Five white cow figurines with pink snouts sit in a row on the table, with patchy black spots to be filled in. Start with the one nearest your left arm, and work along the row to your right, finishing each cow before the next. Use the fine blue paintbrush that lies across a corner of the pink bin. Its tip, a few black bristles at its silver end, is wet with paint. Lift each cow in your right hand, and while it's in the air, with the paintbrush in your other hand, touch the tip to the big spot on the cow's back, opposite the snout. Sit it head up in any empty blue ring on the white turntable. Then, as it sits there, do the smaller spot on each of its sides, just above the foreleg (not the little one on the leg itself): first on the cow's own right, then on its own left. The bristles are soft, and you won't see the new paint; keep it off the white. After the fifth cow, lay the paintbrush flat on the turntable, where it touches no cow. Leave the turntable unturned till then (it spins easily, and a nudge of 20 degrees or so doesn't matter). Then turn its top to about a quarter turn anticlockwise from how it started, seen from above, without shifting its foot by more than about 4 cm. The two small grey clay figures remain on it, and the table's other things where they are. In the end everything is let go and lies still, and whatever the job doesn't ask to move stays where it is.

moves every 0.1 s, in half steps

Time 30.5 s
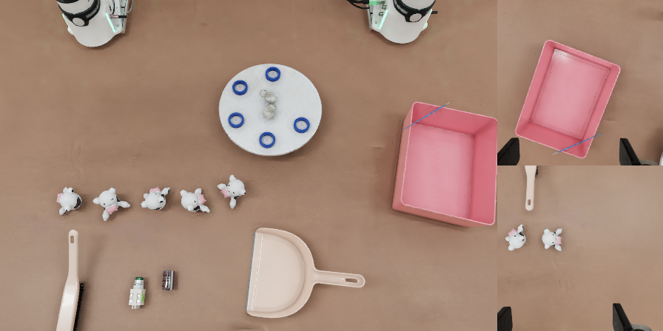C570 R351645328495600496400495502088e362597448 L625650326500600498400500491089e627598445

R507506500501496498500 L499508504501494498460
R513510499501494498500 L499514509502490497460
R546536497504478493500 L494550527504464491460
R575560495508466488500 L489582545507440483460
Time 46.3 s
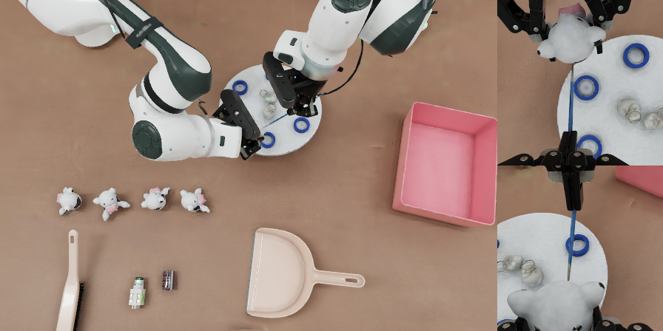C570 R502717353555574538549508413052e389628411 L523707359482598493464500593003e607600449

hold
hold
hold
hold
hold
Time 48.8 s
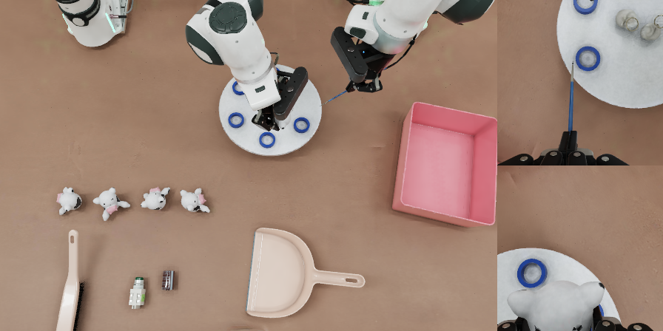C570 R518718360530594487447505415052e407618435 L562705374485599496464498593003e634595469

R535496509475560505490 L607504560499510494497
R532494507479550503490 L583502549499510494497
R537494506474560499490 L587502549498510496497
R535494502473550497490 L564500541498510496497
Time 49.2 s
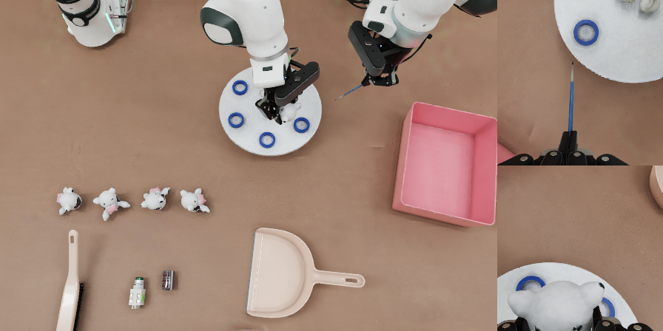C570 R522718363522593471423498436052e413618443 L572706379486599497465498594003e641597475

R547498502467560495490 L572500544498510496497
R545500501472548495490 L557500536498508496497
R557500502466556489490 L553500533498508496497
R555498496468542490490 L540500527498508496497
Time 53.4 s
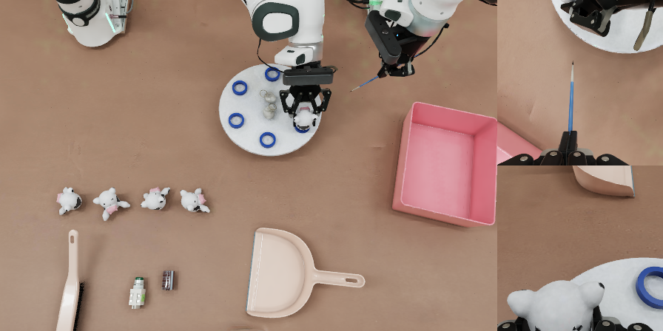C570 R535739366502574432400502499052e437643461 L582706384489599496469500595003e648599484

R496500502
hold
hold
hold
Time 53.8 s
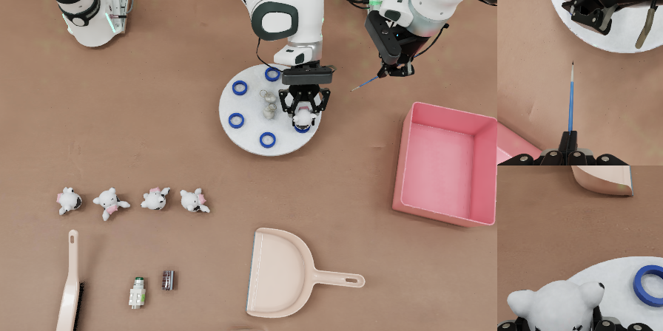C570 R535739367502574433400502500052e436643461 L582706385489599496469500595003e648599484

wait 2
R501510498
R501520498
R501520498
R504518498
R506512499499500502526
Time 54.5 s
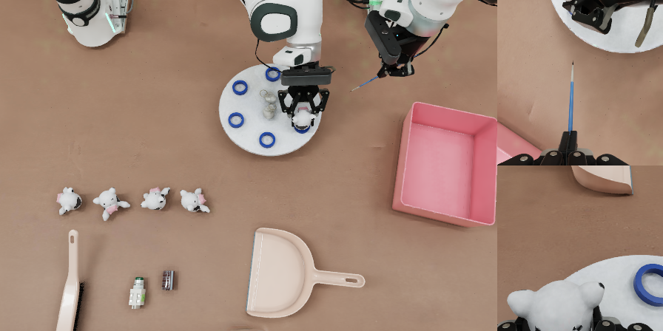C570 R534740367502574433400502499052e436643461 L582706385489599496468500595003e648599484

R506508499499500502526
R506508499499500502526
R506508499499500502520
R504500505499500502507
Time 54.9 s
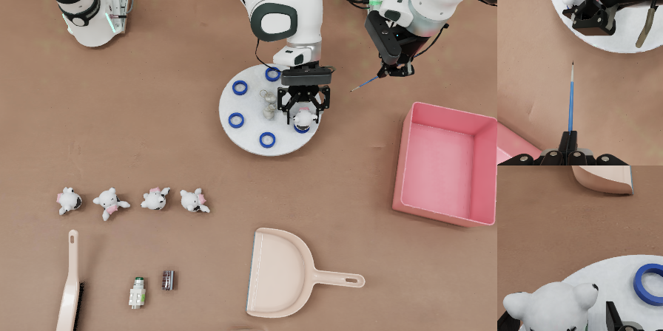C570 R535740367502574433400502499078e436643462 L582706385489599496468500595003e648599484

R505492511
R503464538
R499434562
R487418569503502499500 L498500499
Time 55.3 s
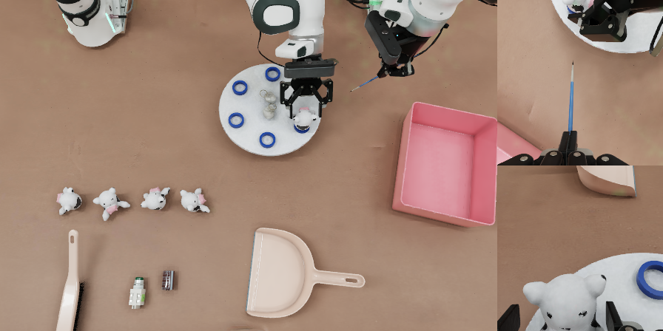C570 R537735371504573432400503498078e435640464 L582706385489599496468500595003e648599484

R473414569508502498500 L497500501
R436432520527498489500 L476524493
R405450472542494480500 L456550487
R374464429561488471500 L426588477
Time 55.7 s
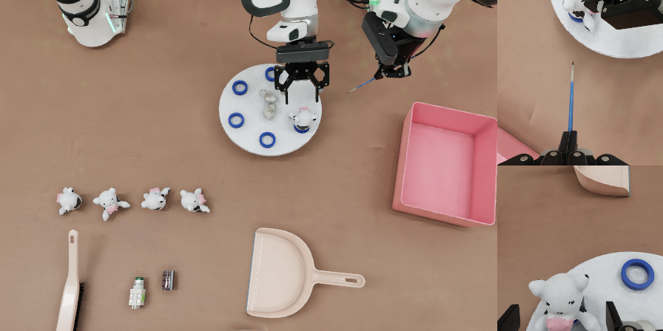C570 R531725373509579440400509497078e427627463 L579708384487599494468502595003e646599481

R356466410573484463500 L403620468
R360460410573482460500 L412614470507500497497
R399456442552484465500 L441586472508500496497
R414456449548486465500 L459562472506500494497
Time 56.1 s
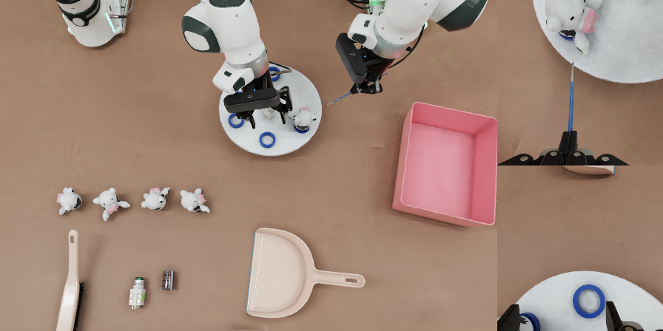C570 R509721357526592470404526497078e409614445 L567723382488599495469501595003e635595468

R453470480536488471500 L475528473
R450476471542486470500 L485510480
R436474455547486469500 L489502488
R447472457540488474500 L494500491
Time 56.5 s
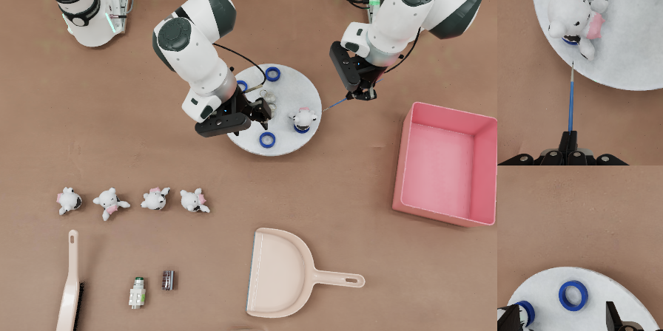C570 R498719352539592490408539499078e399611437 L566725380489599495469501595003e631595464

R466468458530492477500 L494500494
R498470477517494482500 L494500494
R524476500510496485500 L496502495
R534482506506496487500 L498504496
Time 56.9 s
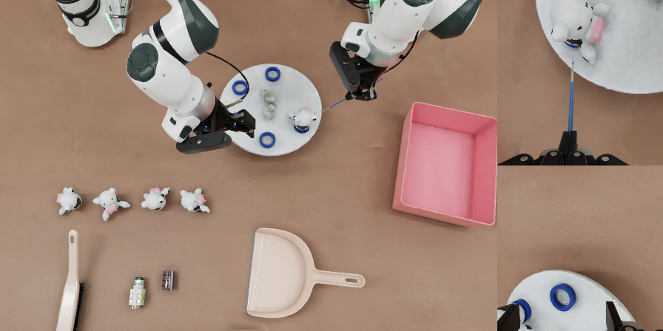C570 R492718348543590498410543501078e394611433 L565725379488599495468500595003e630595464

R531484504505496489500 L499506497
R524484497504498491500 L501504498
R519484493504498491500
R516486491504498493500
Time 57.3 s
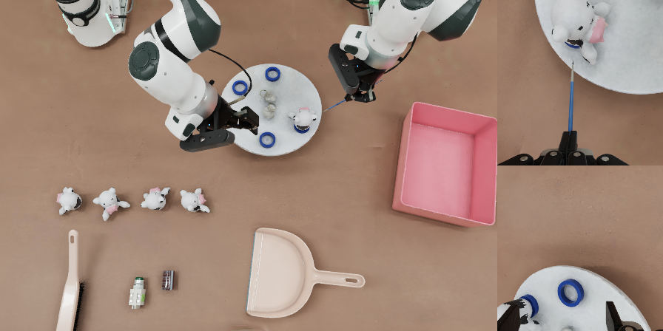C570 R494716349545589499411545500078e394611433 L565726379489599496468500595003e629595463

R512492493503498495500
R509498494
R506504494
R504508498
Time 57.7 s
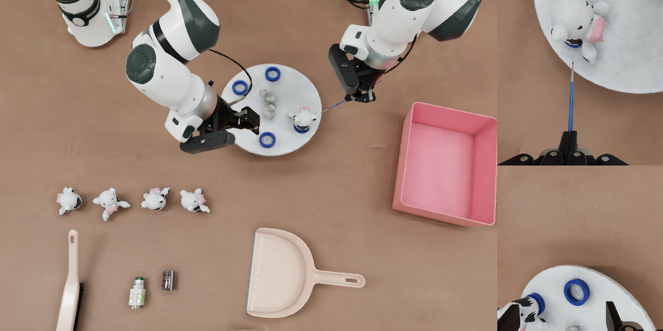C570 R495715348547588500412547500078e394611432 L565726379489599497469500595003e629595463

R503508499
R502504501
hold
hold
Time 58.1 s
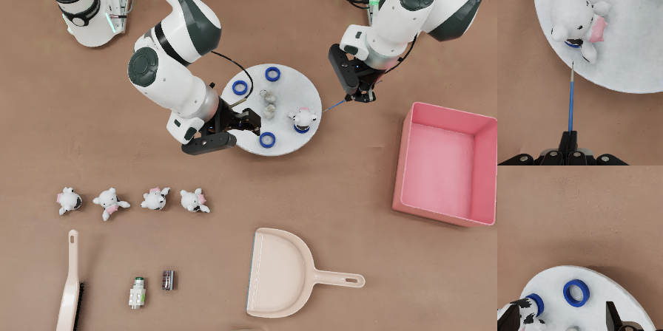C570 R496716348547588501412547500078e394612432 L565726379489599497469500595003e629595463

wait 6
L493502500
L487504498
L474512492
L463518487
L468520483
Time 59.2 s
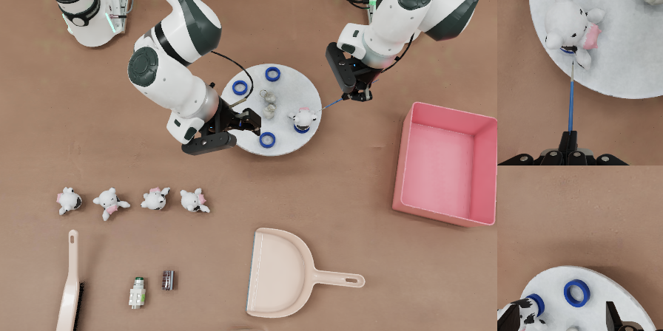C570 R496716348547588501412547500078e394612432 L562725380487599497469499595003e629595462

L475522480
L485522480
L491518482
L492516483
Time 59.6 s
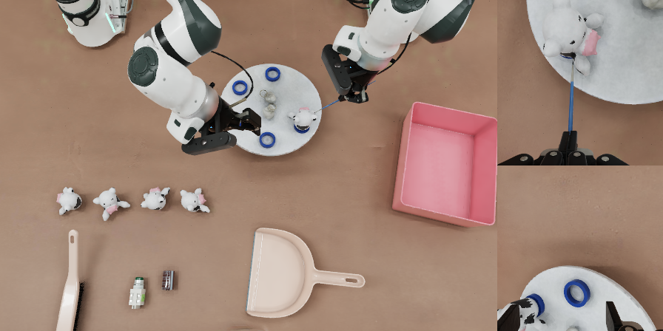C570 R496716348547588501412547500078e394612432 L560726379488599498469499595003e627595461

L491514484
L493514488
L494510491
L496506495
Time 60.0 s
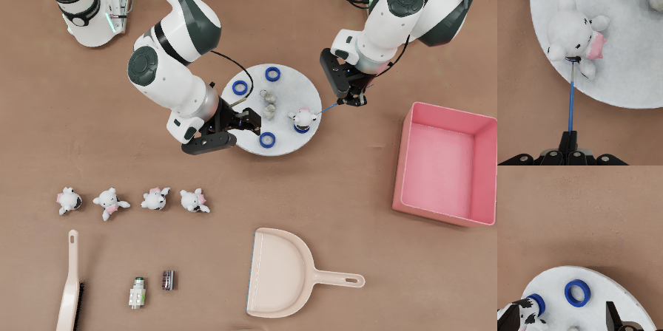C570 R496715348547588501412547500078e394612432 L560728378488599497469500595003e625596459

hold
hold
L503496502
L500500500
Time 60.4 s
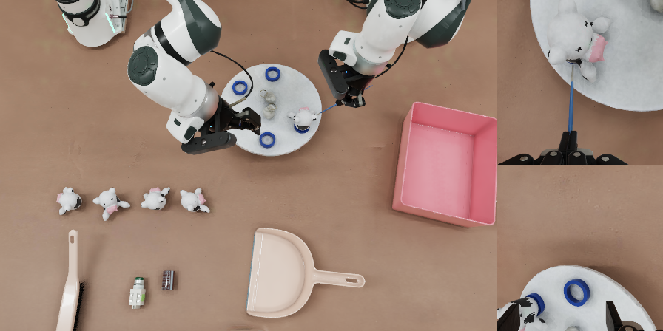C570 R496716348547588501412547500078e394612432 L559729377489599497469500595003e624596459

L494502498
L494502498
L496502499
hold
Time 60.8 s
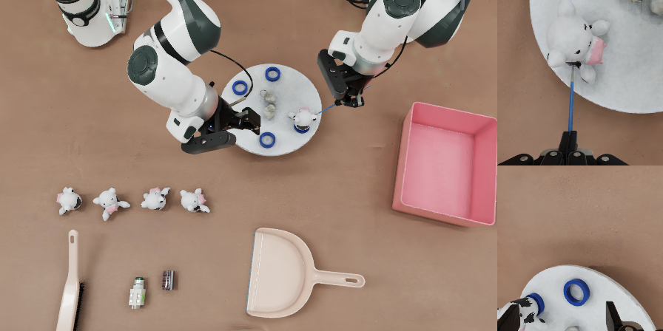C570 R495715348547588501412547500078e394611432 L558729377488599497469500595003e623596458

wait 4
R494500494502504504506 L509498501
R490498491503510507506 L518492505
R467492473503530524506 L531476511500494500497
R446488459506550541500 L543460519500488500497
